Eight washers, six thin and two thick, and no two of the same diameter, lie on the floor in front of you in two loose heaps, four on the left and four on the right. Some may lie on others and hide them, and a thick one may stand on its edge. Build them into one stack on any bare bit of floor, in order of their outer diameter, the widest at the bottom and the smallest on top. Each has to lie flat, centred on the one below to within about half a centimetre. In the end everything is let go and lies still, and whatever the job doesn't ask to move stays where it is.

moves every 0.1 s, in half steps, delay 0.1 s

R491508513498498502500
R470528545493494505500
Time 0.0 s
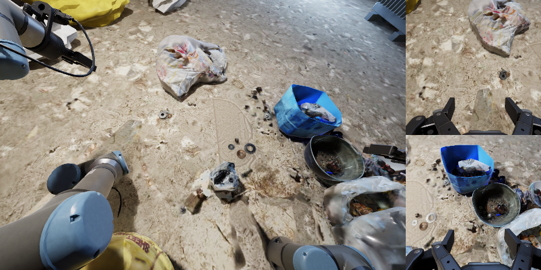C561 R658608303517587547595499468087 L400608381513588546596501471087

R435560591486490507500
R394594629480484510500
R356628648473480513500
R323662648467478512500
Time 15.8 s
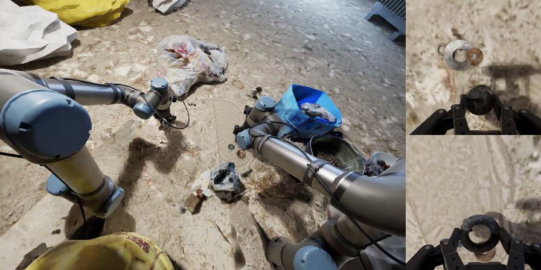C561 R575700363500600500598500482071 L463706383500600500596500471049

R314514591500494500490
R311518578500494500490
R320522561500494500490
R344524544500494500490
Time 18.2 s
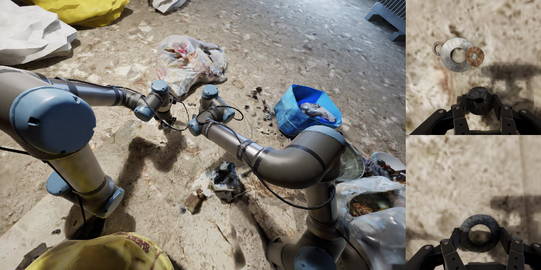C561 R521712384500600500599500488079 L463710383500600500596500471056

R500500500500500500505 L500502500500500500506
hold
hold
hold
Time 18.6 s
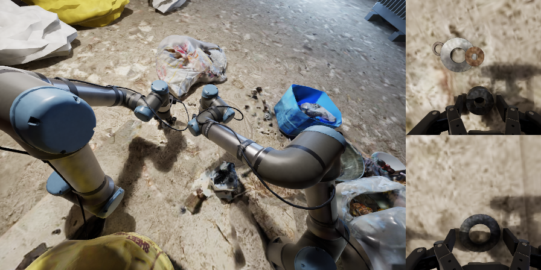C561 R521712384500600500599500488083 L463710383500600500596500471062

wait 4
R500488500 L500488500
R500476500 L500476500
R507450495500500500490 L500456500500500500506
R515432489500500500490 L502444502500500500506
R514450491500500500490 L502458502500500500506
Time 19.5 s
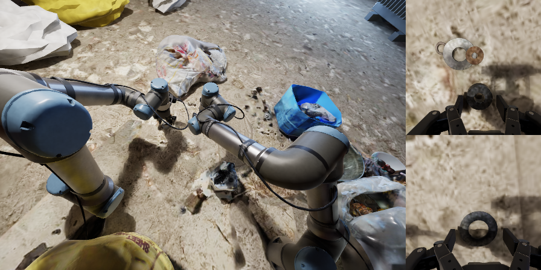C561 R522706383500600500599500488074 L463704382500600500596500471067

R509478496 L501478504
L500496502
L500496502
L500496502
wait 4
R507498497
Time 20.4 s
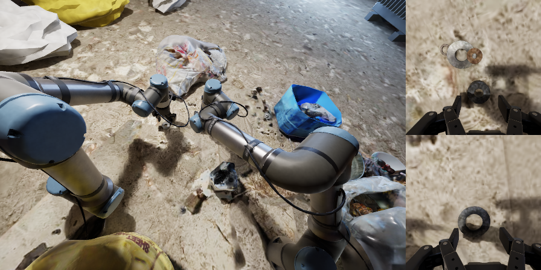C561 R523703383500600500599500488073 L463702383500600500596500471068

R528496485
R559492469500496500500
R590490451500492500500
R611490435500488500500
R627494418500488500500
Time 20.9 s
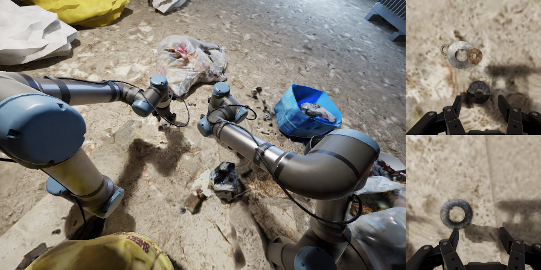C561 R537702375500600499600500492073 L463701383500600500596500471068

R638496404502488500500
R642502394502488500500
R637506391502488500500
R624510395500488500500
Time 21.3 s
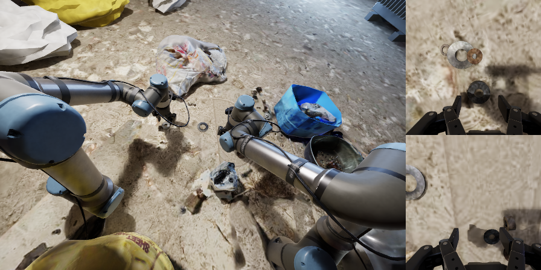C561 R563702356500600500600500500073 L463701383500600500596500471068

R604510403500490500500
R579510422500492500500
R549508451
R522504480
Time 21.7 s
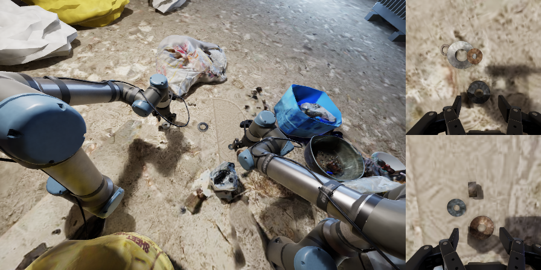C561 R578703341500600500600500506073 L463701383500600500596500471068

R505500497
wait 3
L500512500
L500530498
L499540496
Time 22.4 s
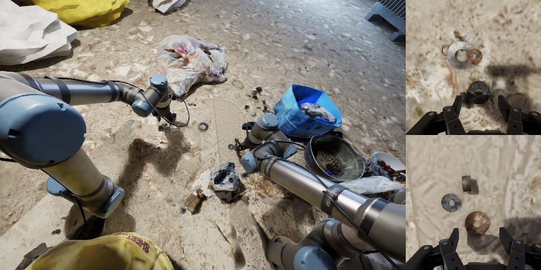C561 R579704340500600500600500506073 L464703383500600500596500471068

L499530494
L499512496
L499504496
L499504496
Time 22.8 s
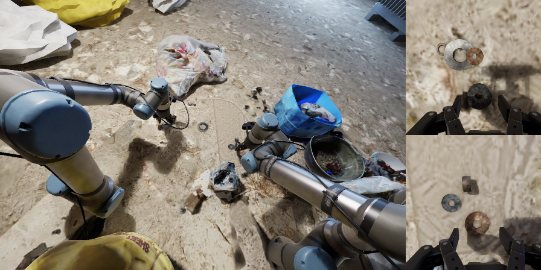C561 R579704340500600500600500506073 L463706382500600500596500471068

L501504496
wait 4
R500512500
R502524498
R502536498
R502536498
R502526498
R502520498 L498508500
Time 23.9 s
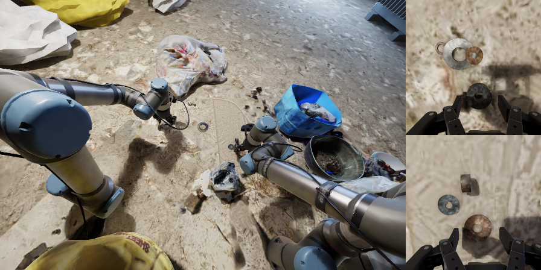C561 R579709340500600500600500506073 L463707382500600500596500471068

R502518498 L500514500
R502516498 L500520500
R502510498 L500518500
R502506498 L500514500
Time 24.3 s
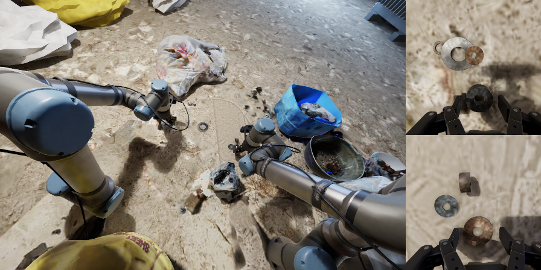C561 R579711340500600500600500506073 L463709382500600500596500471068

R502504500 L500508500
R502502498500500500471 L500502500500500500472
R502502500500500500471 L500500500500500500472
R502502498500500500472 L500500500500500500472
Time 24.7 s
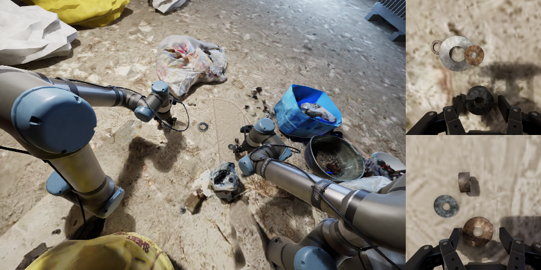C561 R579712340500600500600500506057 L463710382500600500596500471053

R502502500500500500488 L500500500500500500487
R502502500500500500490 L500500500500500500491
R502500500500500500490 L500500500500500500491
R502500500500500500490 L500500500500500500491
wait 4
R500490500 L500488500
R500478500 L500476500
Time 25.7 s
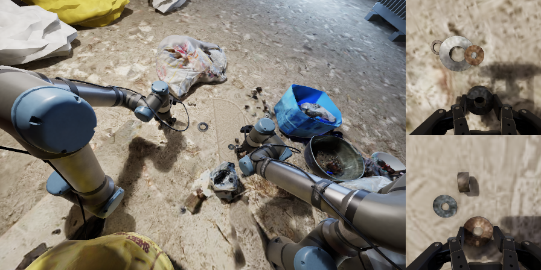C561 R579712340500600500600500506055 L463710382500600500596500471049

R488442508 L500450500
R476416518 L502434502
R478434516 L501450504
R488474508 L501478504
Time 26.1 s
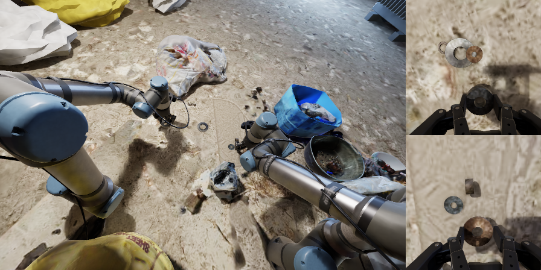C561 R577700342500600500600500506050 L463701382500600499596500471049

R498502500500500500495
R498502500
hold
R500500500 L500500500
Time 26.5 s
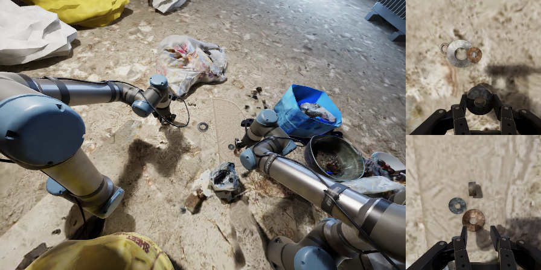C561 R576700342500600500600500506044 L463701382500600500596500471049

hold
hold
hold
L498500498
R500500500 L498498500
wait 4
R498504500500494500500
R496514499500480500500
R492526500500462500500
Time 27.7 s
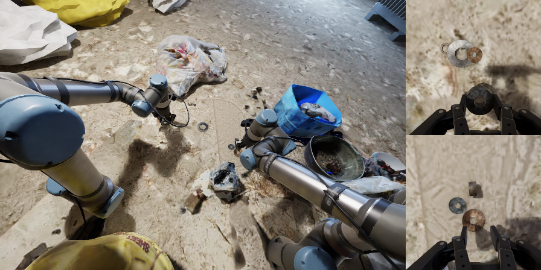C561 R576700343500600500600500510044 L463701382500600500596500471049

R492536500500450500500
R489538502500446500500
R492534500500450500500
R494524499500464500500
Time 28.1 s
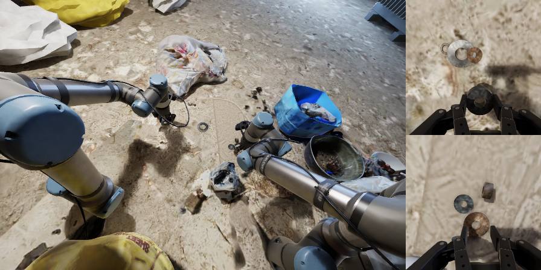C561 R575707343500600500591500541044 L463701382500600500596500471049

R498512498500484500500
R498504498
hold
hold
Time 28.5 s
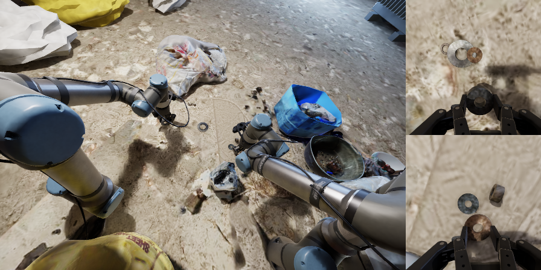C561 R574708343500600500588500547044 L463701382500600500596500471049

hold
L500504500500494500490
L500512500500480500490
L502522500500462500490
L500530498500450500490
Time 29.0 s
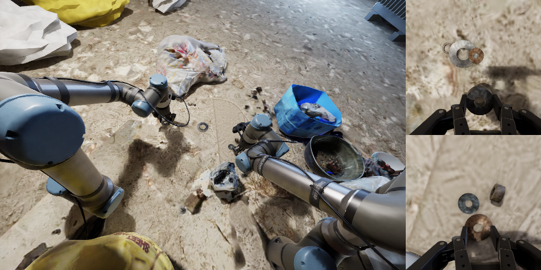C561 R574708343500600500588500547044 L463702382500600500598500478049

L500530498500452500490
L498524498500464500490
L498514498498484500490
L499506496
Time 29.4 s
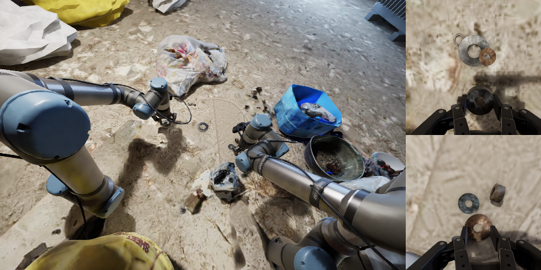C561 R574708343500600500588500547044 L463706383500600501600500504049

L501504496
hold
hold
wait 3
R502502500500500500528
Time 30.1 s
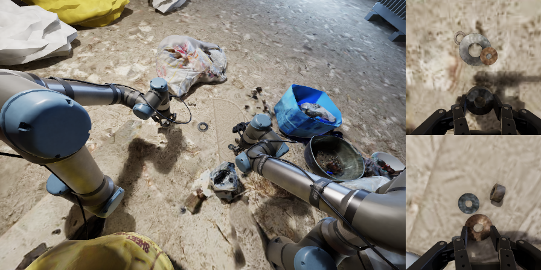C561 R574708343500600500588500547044 L463706382500600500600500505049

R502504500500500500528
R502506500500500500528
R504506501500500500515
R504506501
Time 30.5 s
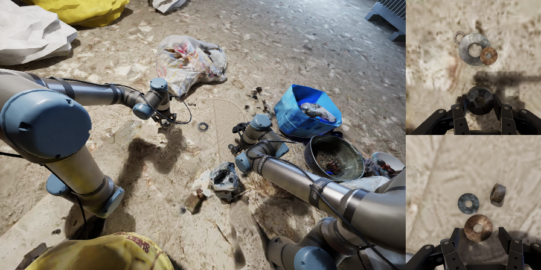C561 R574709343500600500588500547073 L463706382500600500600500505049

R504506501
R502506500
R504506501
R504504501
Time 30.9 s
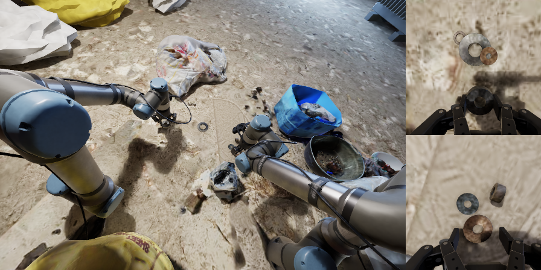C561 R575710343500600500588500547073 L463706382500600500600500505049

R502504500
R502504500
R502506500
R502506500
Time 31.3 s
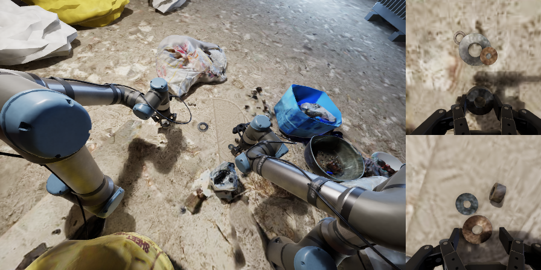C561 R575711343500600500588500547073 L463706382500600500600500505049

R500506500
R500506500
R500506500
R502506500
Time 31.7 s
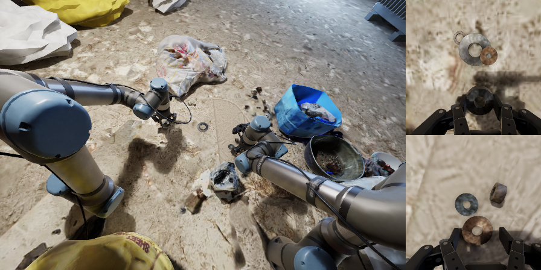C561 R575712343500600500588500547073 L463706382500600500600500505049

R502504500
R500504500
R500504500
hold
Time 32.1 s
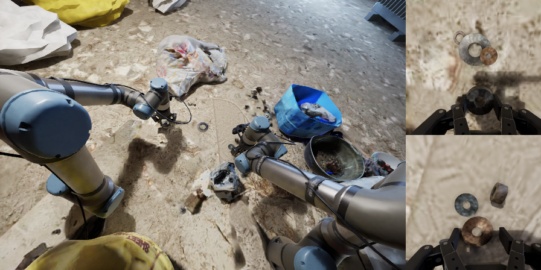C561 R575712343500600500588500547073 L463706382500600500600500505049

R500502498
R500502500
R500504500
hold
R500502500
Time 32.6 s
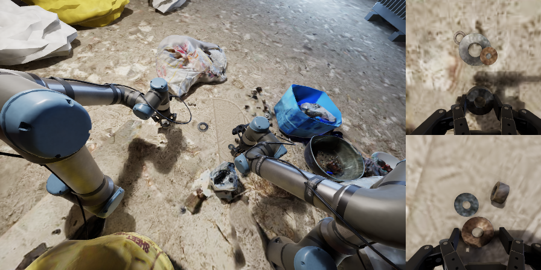C561 R575713343500600500588500547073 L463706382500600500600500505049

R500500500
hold
R500498500
R500496500
R500494500
R500494500
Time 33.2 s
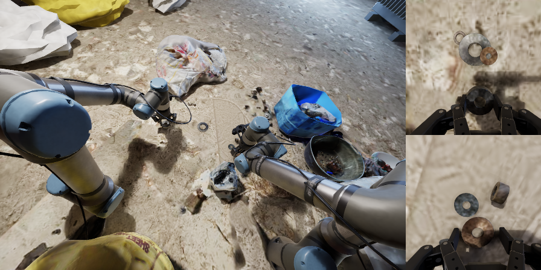C561 R575713343500600500588500547073 L463706382500600500600500505049

R500494502
R500494502
R500494502
R500494502
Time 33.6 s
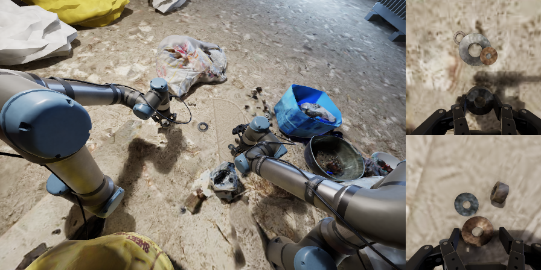C561 R575712343500600500588500547073 L463706382500600500600500505049

hold
hold
hold
hold
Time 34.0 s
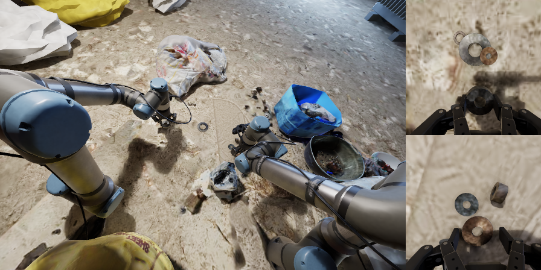C561 R575712343500600500588500547073 L463706382500600500600500505049

R502500500500500500472
R502500500500500500472
R500500500500500500472
R500500500500500500488
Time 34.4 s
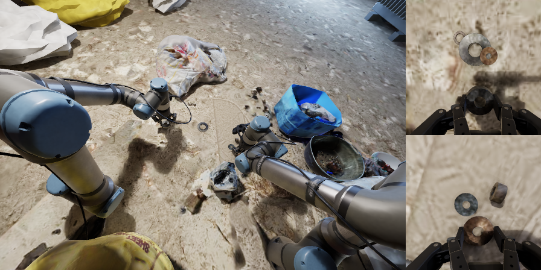C561 R575712343500600500588500547056 L463706382500600500600500505049

R500500500500500500490
R500500500500500500490
R500500500500500500490
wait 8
L498506500
L498510502
L500516502
L500516502
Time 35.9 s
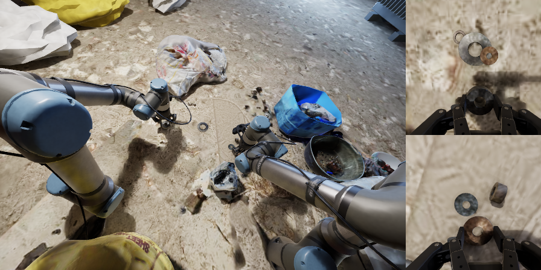C561 R575712343500600500588500547055 L463708382500600500600500505049

L500514500
L498508500
L500502500500500500514
L500500500500500500513
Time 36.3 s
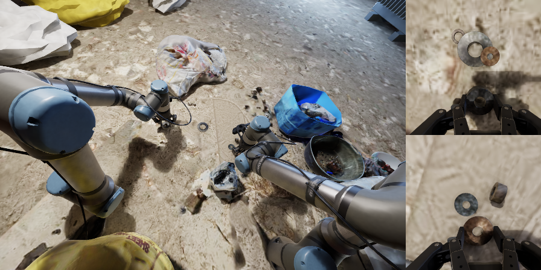C561 R575712343500600500588500547055 L463710382500600500600500505049

L500500500500500500513
L500500500500500500506
hold
hold
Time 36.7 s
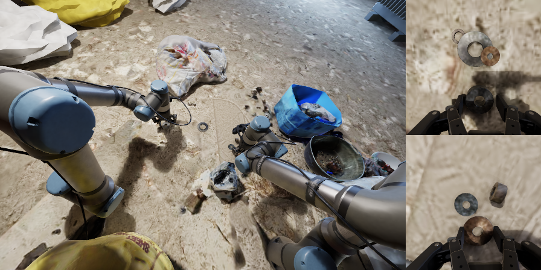C561 R575712343500600500588500547055 L463710382500600500600500505062

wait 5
R500488500 L500488500
R500476500 L500476500
R488444508 L502452511502500500489
R476420518 L503436523502500500489
R478438516 L504452521502500500489
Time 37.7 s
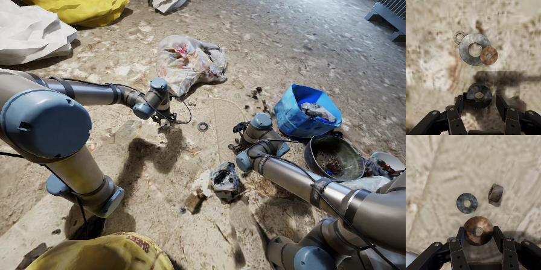C561 R573703344500600500588500547055 L464703383500600500600500505052

R491474506 L502478511
hold
hold
L500498502500496500500
L500500508500488500500
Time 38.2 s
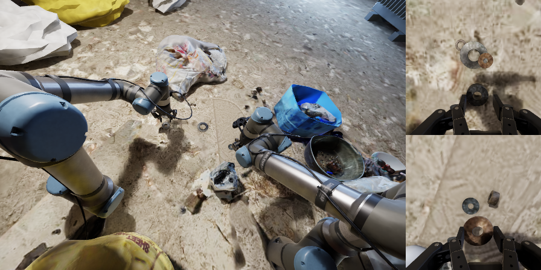C561 R572700345500600500588500547055 L464701385500600500600500505051

L501502515500476500500
L502504521502466500500
L503506527502456500500
L504508531504448503500
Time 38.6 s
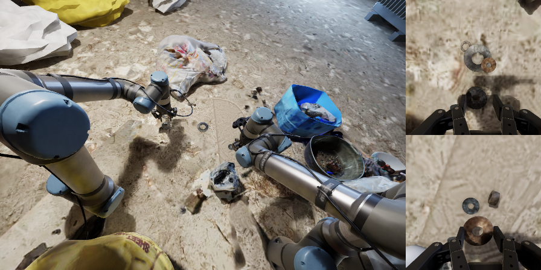C561 R572700345500600500588500547055 L464701388499600501597500524051

L505508536502440502500
L505510536504438503500
L507510538504436501500
L505512538504436501500
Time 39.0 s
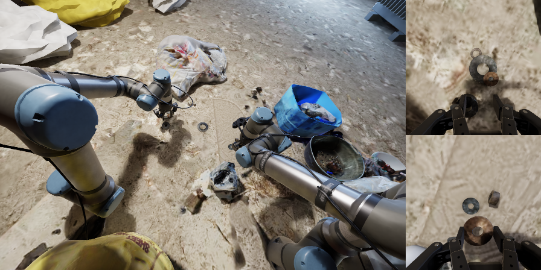C561 R572700345500600500588500547055 L465703394497600502581501559051

L505510536504438501500
L503512533502442500500
L502510529502450500500
L501508525502458500500
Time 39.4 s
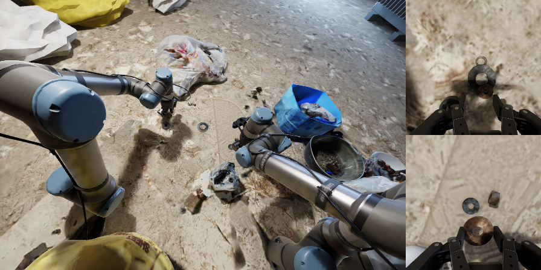C561 R572700345500600500588500547055 L466705400496600503553500585051

L502506519502468500500
L502504513502478500500
L501502506500490500500
hold
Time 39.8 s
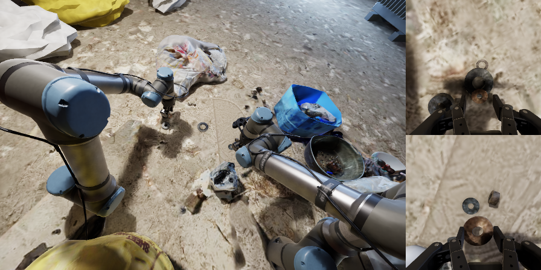C561 R572700345500600500588500547055 L466706402496600503540499592051

hold
hold
hold
L500502502500500500492
L500504502500500500492
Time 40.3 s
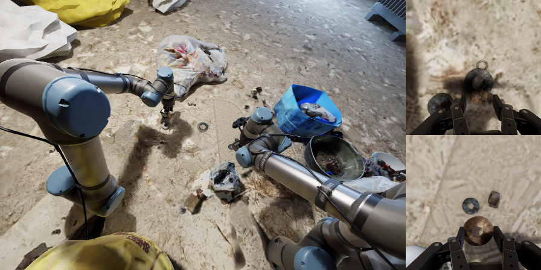C561 R572700345500600500588500547055 L466706402495600503540499592051

L500506500500500500492
L500506500
L500506500
L500508498
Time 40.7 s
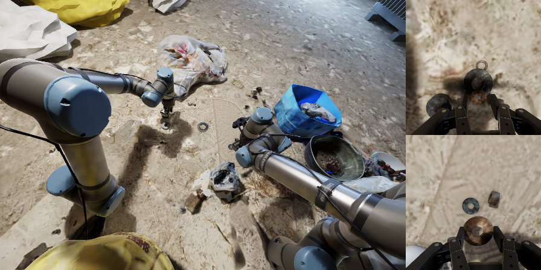C561 R572700345500600500588500547055 L466707403496600503540499592043

L500506498
L500506498
L500506498
L500508498
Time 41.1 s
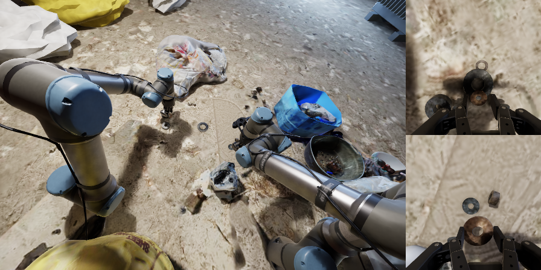C561 R572700345500600500588500547055 L466707403496600503540499592043

L498508498
L500508498
L500506498
L500508498
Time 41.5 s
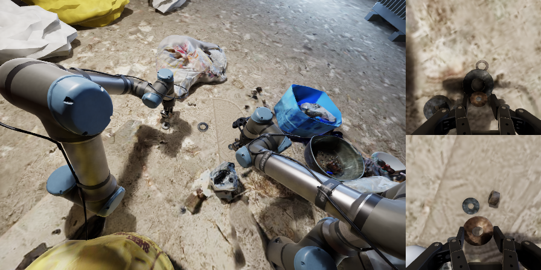C561 R572700345500600500588500547055 L466709403495600503540499592043

L500506498
L498506498
L500504498
L500504498
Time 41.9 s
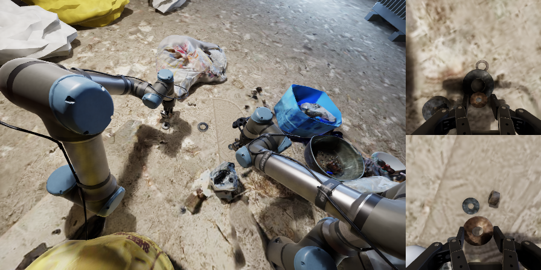C561 R572700345500600500588500547055 L466709403496600503540499592043

L500504498
L500504498
L500504498
L500504498
L500504498
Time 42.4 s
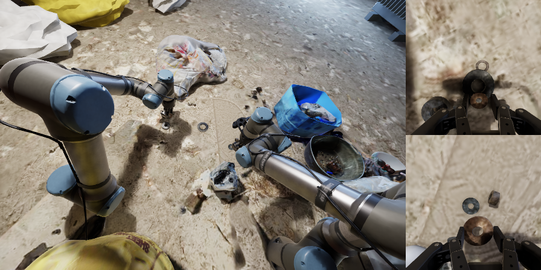C561 R572700345500600500588500547055 L466710403495600503540499592043

L500504498
L500504498
L500504498
L500504498
L500504498
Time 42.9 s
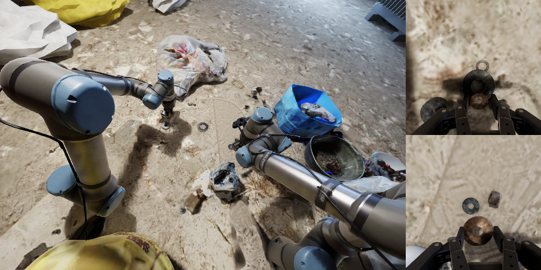C561 R572700345500600500588500547055 L466711403496600503540499592043

L500504498
L500500500
hold
L500498500
hold
hold
L500498498
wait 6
L500500500500500500481
L500500500500500500481
L500500500500500500481
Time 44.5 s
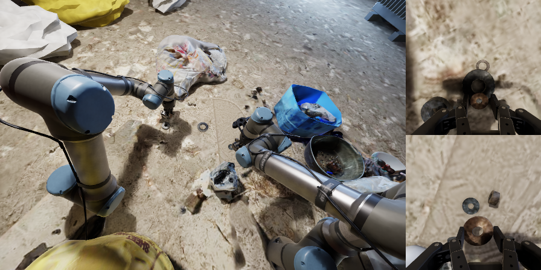C561 R572700345500600500588500547055 L466710403496600503540499592032

L498502500500500500492
L498502500500500500492
L500502500500500500492
hold
